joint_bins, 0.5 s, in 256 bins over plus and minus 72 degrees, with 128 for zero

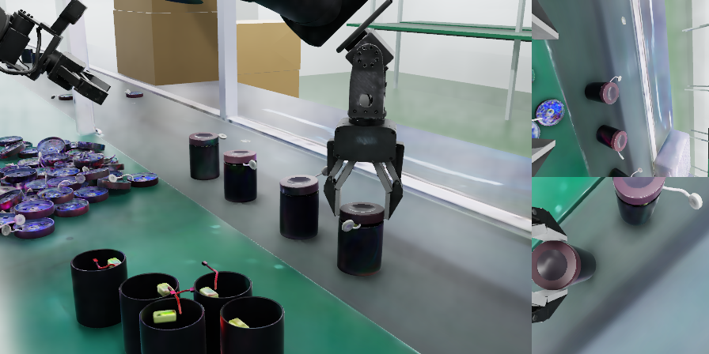R joints -84 -25 95 -61 -40 71 45, 557 -236 78, 0 0 -100, 77 -64 0, 60. L joints 24 19 29 -150 15 70 -30, 360 324 159, 77 -23 -59, -27 -96 2, 107. Camera 83 -858 364, 44 85 -30, 89 -46 0

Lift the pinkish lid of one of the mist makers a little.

127 127 128 127 128 129 128 121 128 128 128 128 128 128 128 255
